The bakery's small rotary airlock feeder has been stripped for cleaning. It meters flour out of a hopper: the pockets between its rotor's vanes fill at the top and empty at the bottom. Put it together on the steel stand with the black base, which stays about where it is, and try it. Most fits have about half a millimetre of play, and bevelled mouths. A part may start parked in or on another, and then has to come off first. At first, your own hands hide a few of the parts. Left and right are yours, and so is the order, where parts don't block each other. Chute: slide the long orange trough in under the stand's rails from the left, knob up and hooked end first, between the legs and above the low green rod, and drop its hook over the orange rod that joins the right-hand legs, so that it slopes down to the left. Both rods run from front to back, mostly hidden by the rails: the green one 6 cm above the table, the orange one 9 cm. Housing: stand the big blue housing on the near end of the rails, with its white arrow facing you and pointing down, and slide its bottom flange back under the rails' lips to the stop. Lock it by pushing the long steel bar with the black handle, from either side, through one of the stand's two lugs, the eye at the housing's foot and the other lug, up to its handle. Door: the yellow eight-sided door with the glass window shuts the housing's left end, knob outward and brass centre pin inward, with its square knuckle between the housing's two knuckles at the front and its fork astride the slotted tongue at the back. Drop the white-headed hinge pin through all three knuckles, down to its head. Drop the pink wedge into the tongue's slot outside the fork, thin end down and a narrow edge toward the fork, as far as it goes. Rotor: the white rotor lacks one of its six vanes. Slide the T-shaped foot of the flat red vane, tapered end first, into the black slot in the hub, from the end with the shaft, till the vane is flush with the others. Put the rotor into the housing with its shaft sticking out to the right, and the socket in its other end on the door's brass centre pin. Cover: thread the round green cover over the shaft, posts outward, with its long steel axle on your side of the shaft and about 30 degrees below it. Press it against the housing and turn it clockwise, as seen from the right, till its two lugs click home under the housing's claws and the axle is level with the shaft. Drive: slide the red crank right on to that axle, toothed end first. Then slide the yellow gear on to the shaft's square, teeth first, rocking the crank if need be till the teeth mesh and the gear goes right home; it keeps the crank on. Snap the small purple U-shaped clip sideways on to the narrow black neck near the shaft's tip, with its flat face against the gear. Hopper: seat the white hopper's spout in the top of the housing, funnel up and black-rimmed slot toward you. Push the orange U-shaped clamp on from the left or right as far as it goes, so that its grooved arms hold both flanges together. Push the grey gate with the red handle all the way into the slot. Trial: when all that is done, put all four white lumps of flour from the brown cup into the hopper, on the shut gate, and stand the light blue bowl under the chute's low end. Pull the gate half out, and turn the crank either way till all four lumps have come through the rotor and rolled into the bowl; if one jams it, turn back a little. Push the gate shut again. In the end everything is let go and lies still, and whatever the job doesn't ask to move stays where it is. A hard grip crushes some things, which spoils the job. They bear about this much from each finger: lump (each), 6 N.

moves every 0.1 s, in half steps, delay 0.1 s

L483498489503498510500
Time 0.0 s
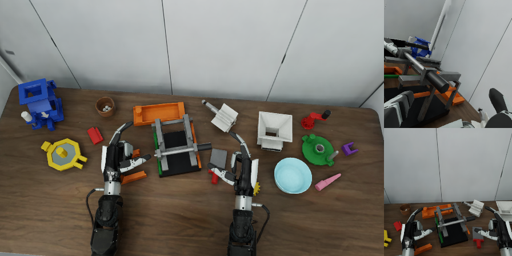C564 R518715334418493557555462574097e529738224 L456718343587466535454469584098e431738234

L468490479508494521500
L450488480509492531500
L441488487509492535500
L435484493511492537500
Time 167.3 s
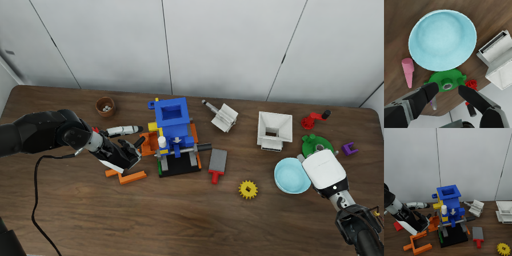C564 R584723323521588543440477576025e607693219 L459705342568513573497599486037e388631296

R568542492497510488500e509482491
R563546489495510490500e508482495
R561544489493510489500
R542530492495508492500
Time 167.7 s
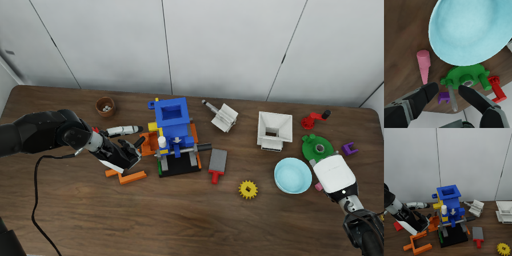C564 R596731321530587539444483581025e608691217 L459705342568513573497599486037e388631296

R530524495497506494500
R526524498497504494500
R526526498498504496500
R520522498498504496500
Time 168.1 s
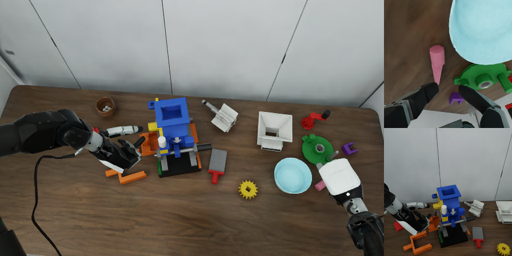C564 R602736320535587535447488584025e608691217 L459705342568513573497599486037e388631296

R514518499e504492506
R510514499e504490506
R512512499498502496500
R516508501
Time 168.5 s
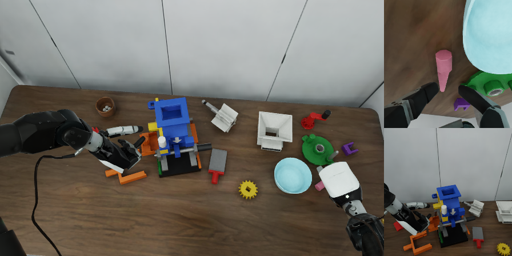C564 R604740319537587533447490584025e608691217 L459705342568513573497599486037e388631296

R514506501
R514508499500502498500
R506504499
hold
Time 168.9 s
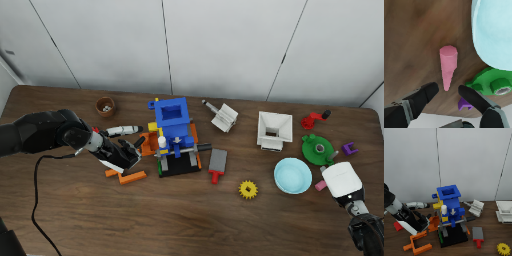C564 R607741319538587532449490585025e608691218 L459705342568513573497599486037e388631296

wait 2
R504512506
R511526511
R513534513
R511534513500502500500
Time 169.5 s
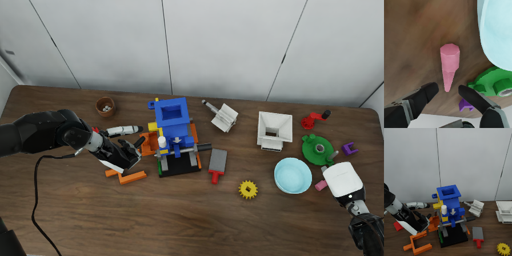C564 R609744320539586533449491585025e607692219 L459705342568513573497599486038e388631296

R507526511
R505518508
R505516508
R505516508
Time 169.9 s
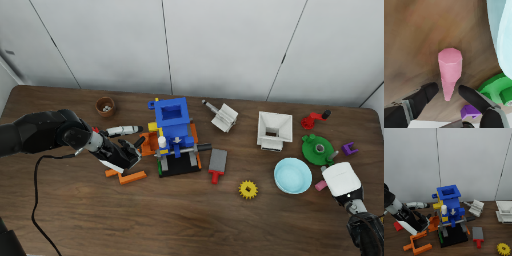C564 R611749322539586532450491586025e606695222 L459705342568513573497599486038e388631296

R503510506500500502471e501496512
R498504502500500502471e505492508
R500504498498500500493
R498504498498500500493
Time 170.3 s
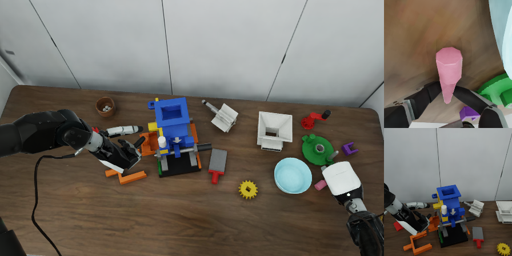C564 R611750323539586533449490586013e606695223 L459705342568513573497599486038e388631296

R498504498498500500493
R498482498
R500462500
R502448500
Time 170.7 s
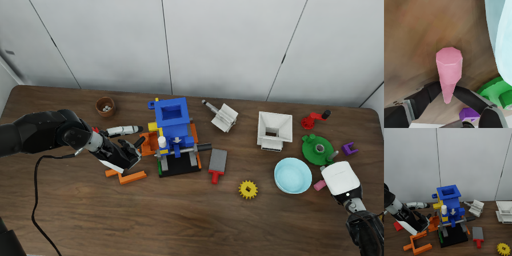C564 R610749323539587532449491586013e606694223 L459705342568513573497599486038e388631296

R506442501
R502460502
R502484500
hold
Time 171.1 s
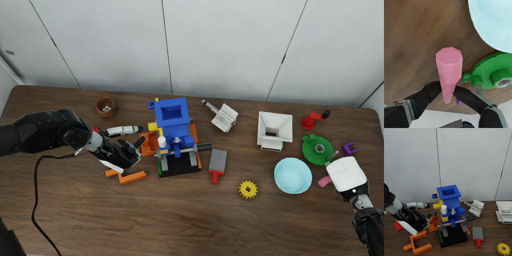C564 R611740323539586533449490586013e608689222 L459705342568513573497599486038e388631296

hold
hold
hold
hold
hold
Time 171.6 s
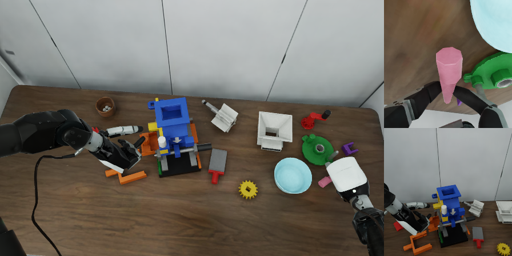C564 R611741323539586533449491586013e609689222 L459705342568513573497599486038e388631295

hold
R484474497501502506493 L506496473491500493496
R465450495503502512493 L512492447483500485500
R466446497505500510493 L512492447483500485500
R458456508505502508492 L510490457485500485500
R445466517503502510492 L513488459483500483500
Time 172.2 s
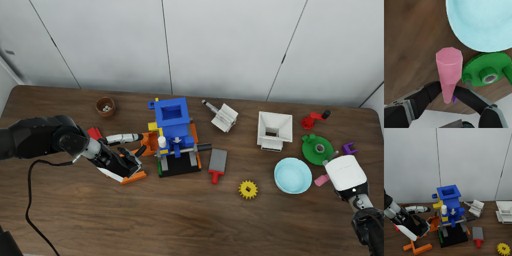C564 R605733322533588533451487586013e610686220 L461704334569514571504597477038e385631294

R432466524503498512492 L514490457480500482500
R428466526503498512492 L517490458481502484500e473530490
R426468526503498510492 L517490458481502484500e473538492
R424468525503496510492 L517490462480500482500
